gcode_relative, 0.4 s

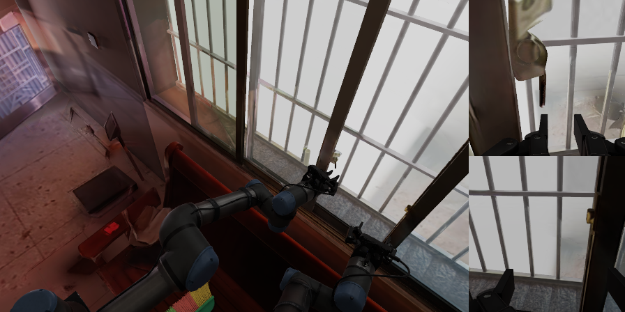R 880 -249 404, 95 14 -26, 15 -99 0, 87. L 1019 -15 363, 96 -15 -25, -15 -99 0, 27. Camera 207 -236 1359, 47 44 -76, 69 -73 0

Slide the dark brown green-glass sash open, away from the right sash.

T1 G91 G1 X0.0 Y0.0 Z0.0 A0.0 B0.0 C0.0 S87.6
T2 G91 G1 X4.5 Y28.9 Z0.7 A0.1 B0.1 C0.2 S26.1
